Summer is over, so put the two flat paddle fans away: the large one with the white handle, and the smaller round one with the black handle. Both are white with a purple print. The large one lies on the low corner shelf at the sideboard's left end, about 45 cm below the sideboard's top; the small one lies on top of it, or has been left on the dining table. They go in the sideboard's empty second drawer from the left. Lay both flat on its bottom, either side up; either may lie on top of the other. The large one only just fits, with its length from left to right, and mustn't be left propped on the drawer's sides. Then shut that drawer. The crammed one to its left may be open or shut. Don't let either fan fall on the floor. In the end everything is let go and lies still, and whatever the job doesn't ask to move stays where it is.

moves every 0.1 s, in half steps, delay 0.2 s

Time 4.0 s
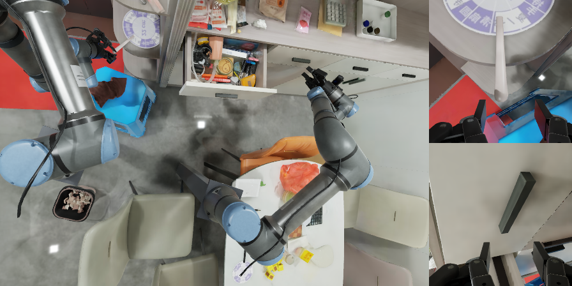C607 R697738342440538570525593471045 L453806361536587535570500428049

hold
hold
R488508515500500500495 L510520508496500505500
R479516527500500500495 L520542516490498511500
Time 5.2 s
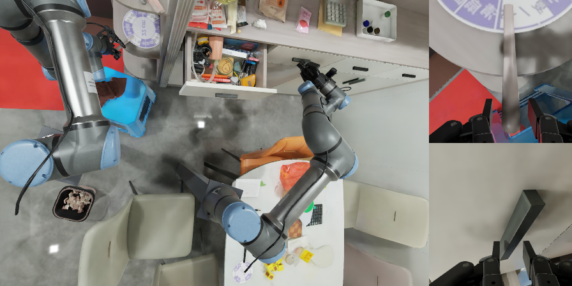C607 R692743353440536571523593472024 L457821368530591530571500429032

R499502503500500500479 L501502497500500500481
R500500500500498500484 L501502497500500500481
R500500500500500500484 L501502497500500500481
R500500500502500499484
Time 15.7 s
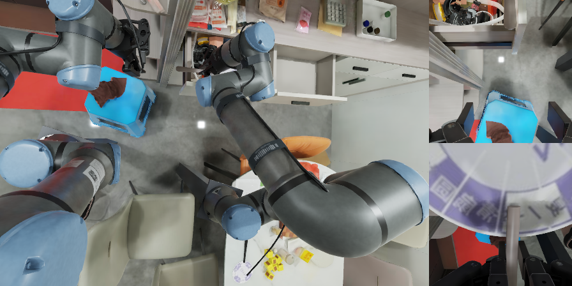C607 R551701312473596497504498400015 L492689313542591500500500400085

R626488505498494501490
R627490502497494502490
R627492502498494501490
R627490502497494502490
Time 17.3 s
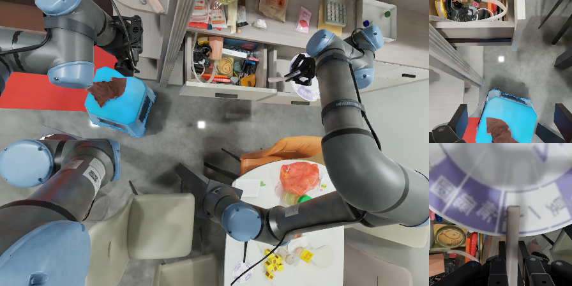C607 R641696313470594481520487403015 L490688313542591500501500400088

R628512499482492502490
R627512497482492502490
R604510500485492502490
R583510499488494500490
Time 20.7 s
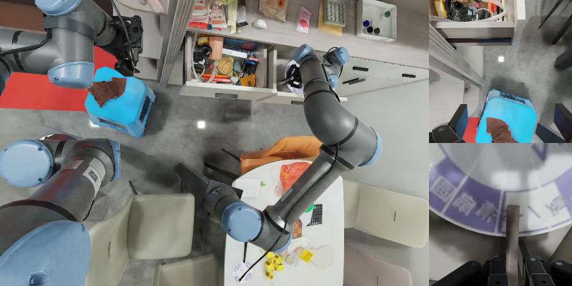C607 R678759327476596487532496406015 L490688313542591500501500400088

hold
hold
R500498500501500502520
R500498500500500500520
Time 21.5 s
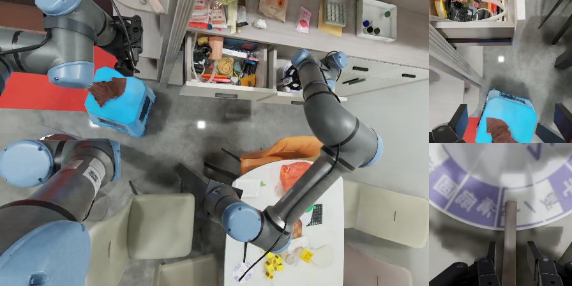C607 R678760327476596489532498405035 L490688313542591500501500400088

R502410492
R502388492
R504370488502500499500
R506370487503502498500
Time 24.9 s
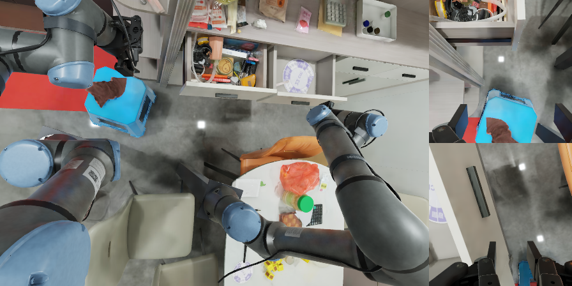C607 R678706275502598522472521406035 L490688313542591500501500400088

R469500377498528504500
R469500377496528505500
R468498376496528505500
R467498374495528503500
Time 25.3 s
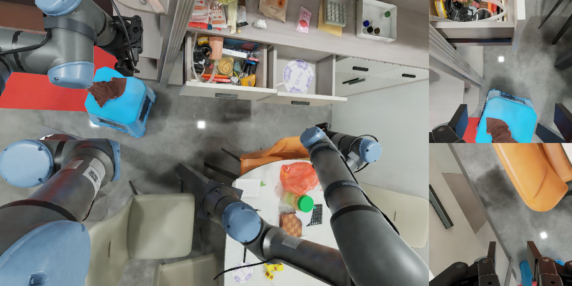C607 R672706250504598519453519413035 L490688313542591500501500400088

R467500374498528504500
R468500376498528504500
R470498375498528504500
R468498376496528505500
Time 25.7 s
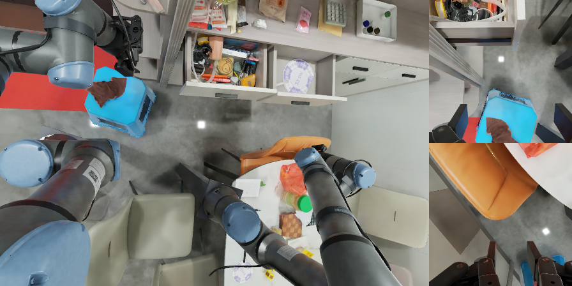C607 R667705229505599516440516421035 L490688313542591500501500400088

R467500374495528503500
R467500374496528505500
R467500374497528502500
R468498376498528504500
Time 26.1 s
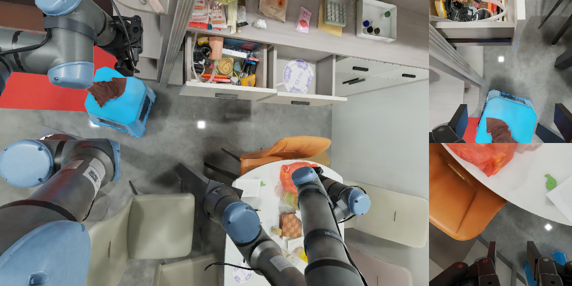C607 R660705203505599512425512435035 L490688313542591500501500400088

R466500377498528504500
R468500376496528505500
R465500375496528505500
R467498374495528503500
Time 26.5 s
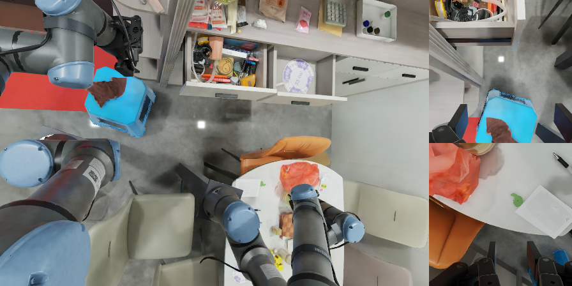C607 R655705183505599510416510447035 L490688313542591500501500400088

R467500374498528504500
R467500374498528504500
R467500374498528504500
R468498376496528505500
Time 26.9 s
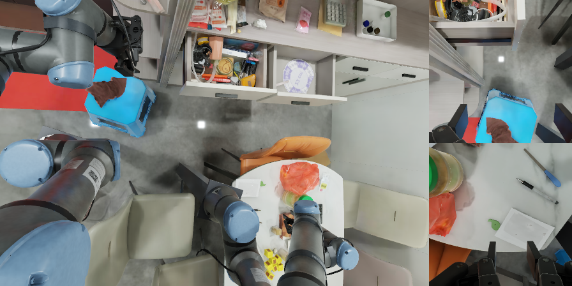C607 R649704160505600507407507463035 L490688313542591500501500400088

R468500376496528505500
R468498376496528505500
R468500376497528502500
R468500376497528502500
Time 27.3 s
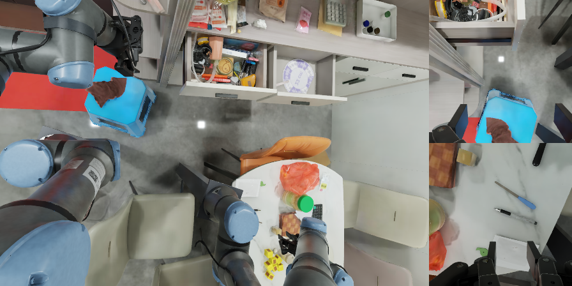C607 R642704134503600504402503482035 L490688313542591500501500400088

R468512376498526504500
R469522377498526504500
R472554392498524504500
R476578406497522502500
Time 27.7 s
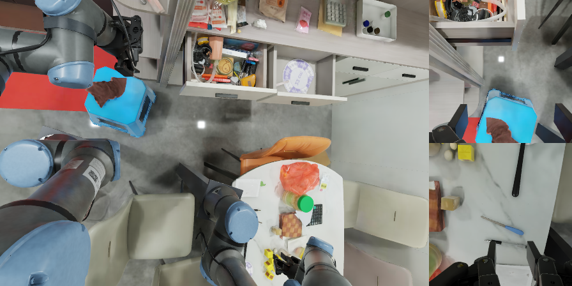C607 R636706112501600502400501499035 L490688313542591500501500400088

R483606437499514503500
R489616457499508503500
R496628483501504502506
R497630495500502500506
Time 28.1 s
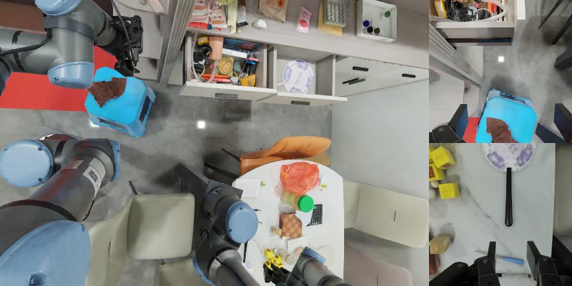C607 R633720099500600500400500509035 L490688313542591500501500400088

R498632501500500500508
R497630502
R498608501
R500584500
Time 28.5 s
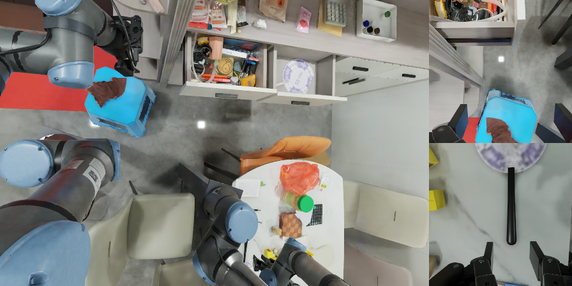C607 R632746097500600500400500510043 L490688313542591500501500400088

R500544500
R500520500
hold
hold
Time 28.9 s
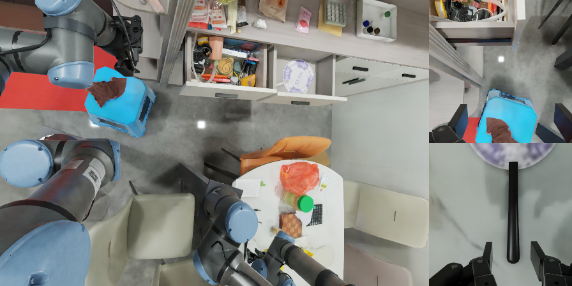C607 R632757097500600500400500510043 L490688313542591500501500400088

R496510483
R493518464
R486536440500500500492
R484546430500500500492
R487552449501500502486
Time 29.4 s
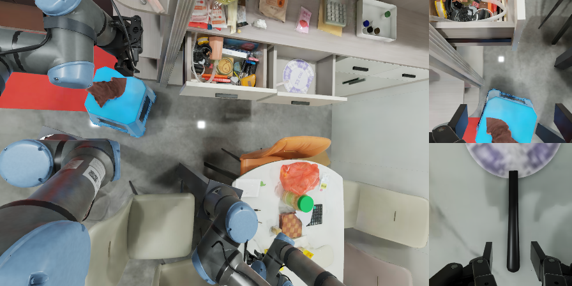C607 R631759092500600500400500510042 L490688313542591500501500400088

R494548475501500502494
R497536499501500502492
R499528498
R500518500
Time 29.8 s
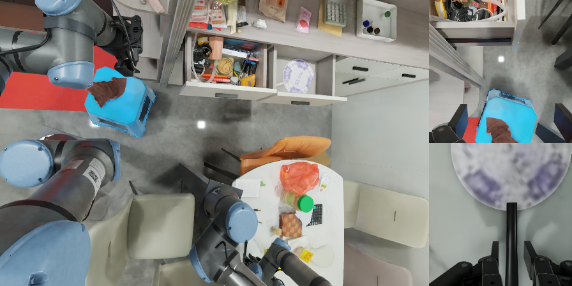C607 R630768085499600500400499510028 L490688313542591500501500400088

R500514500
R498508501
R500504500
hold
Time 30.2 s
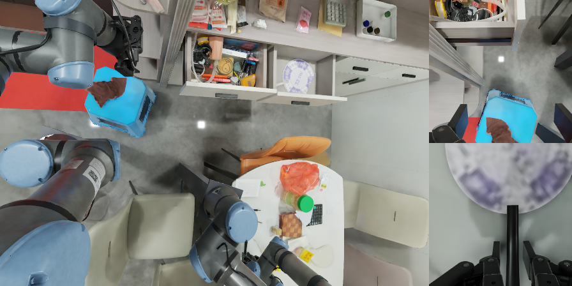C607 R630770085499600500400499510026 L490688313542591500501500400088

hold
hold
R500502500500500500473
R499502498500500500473
R499502498500500500475
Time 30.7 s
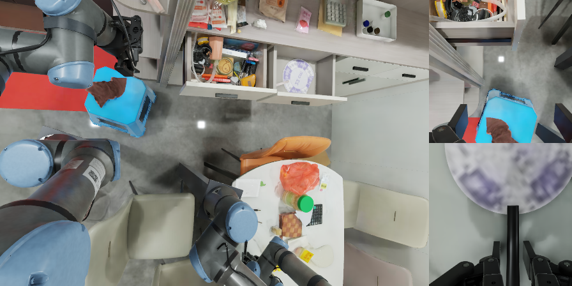C607 R630770085499600500400499510026 L490688313542591500501500400088

R499500498500500500485
R498502501500500500485
R498502501500500500485
R498486501
R498472501
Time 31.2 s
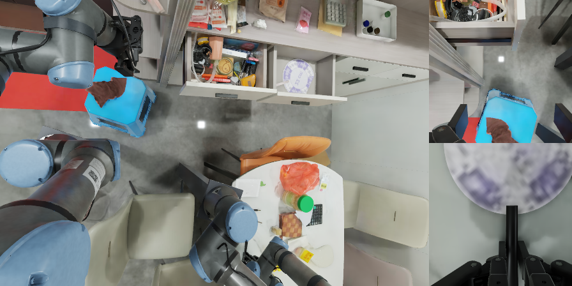C607 R630770085500600500400500510015 L490688313542591500501500400088

R498454501
R500446500
R500448500
R500454500
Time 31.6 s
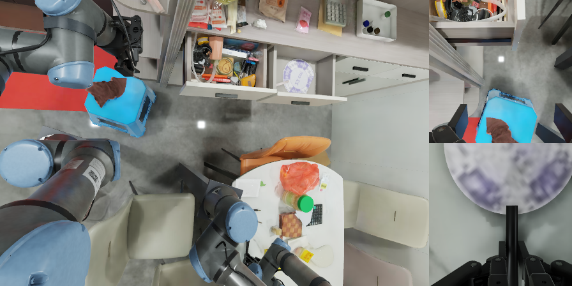C607 R630765085500600500400500510015 L490688313542591500501500400088

R498476501
R500490500
hold
hold
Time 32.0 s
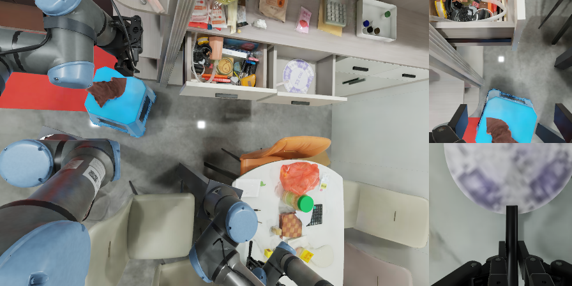C607 R630758085500600500400500510015 L490688313542591500501500400088

R498474501
R498450501
R500406500
R500386500
R500366500
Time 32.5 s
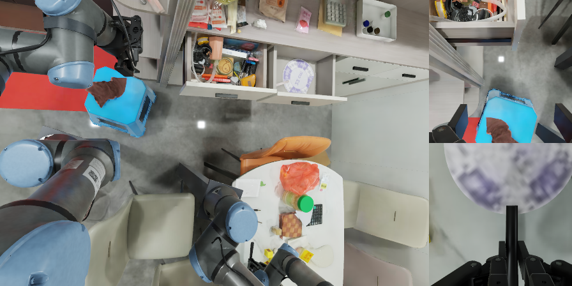C607 R630752085499600500400499510015 L490688313542591500501500400088

R500368500
R499368503
R502368503
R507374526500494500490
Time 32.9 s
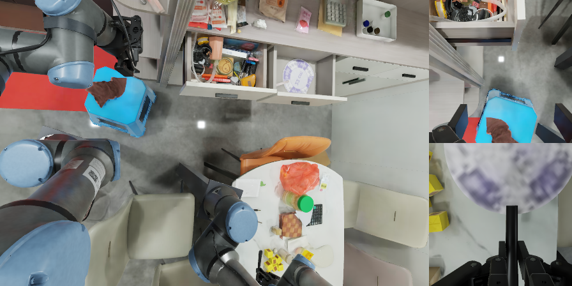C607 R630729085499600500400499510015 L490688313542591500501500400088

R513382546500490500490
R522412583499484498490
R525438605499480498490
R528472625500476500490
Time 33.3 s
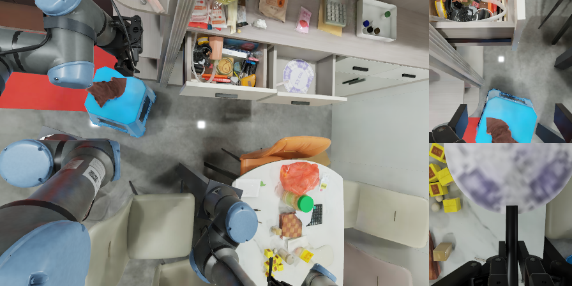C607 R631704092499600500400499505015 L490688313542591500501500400088

R529486626500476500490
R528498629500476500490
R530498628500474500490
R527498628500474500490
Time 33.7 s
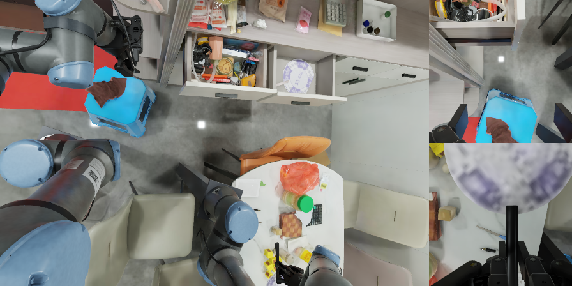C607 R636701113500600500400500491015 L490688313542591500501500400088

R527498628500474500490
R527498628500476500490
R528498629501476502490
R528498629500476500490
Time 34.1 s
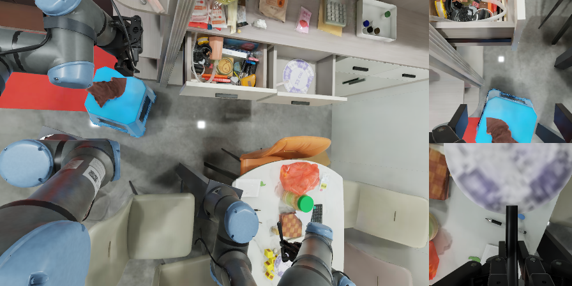C607 R641700136500600500403500475015 L490688313542591500501500400088

R528498629500474500490
R528498629500474500490
R527498628500476500490
R528498629500476500490
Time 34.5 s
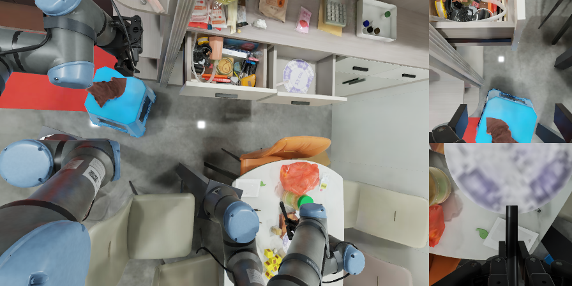C607 R647700160500600500408500460015 L490688313542591500501500400088

R528498629500476500490
R531498630500474500490
R530496628500476500490
R530496628500474500490
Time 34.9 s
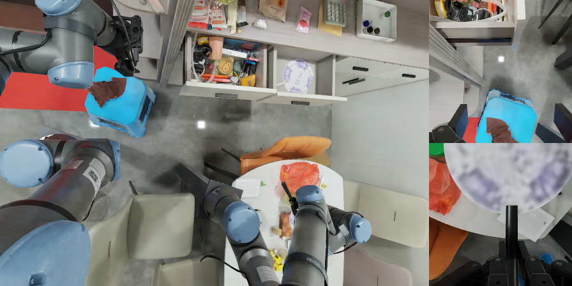C607 R653699186500600499417499444015 L490688313542591500501500400088

R530496628500476500490
R530498628502474499490
R531498630502476499490
R528498629500474500490
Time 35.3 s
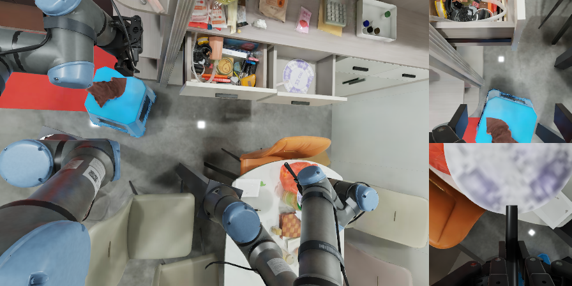C607 R658699209500600499427500432015 L490688313542591500501500400088

R529498631500476500490
R527498628500476500490
R528498629500476500490
R528498629500474500490
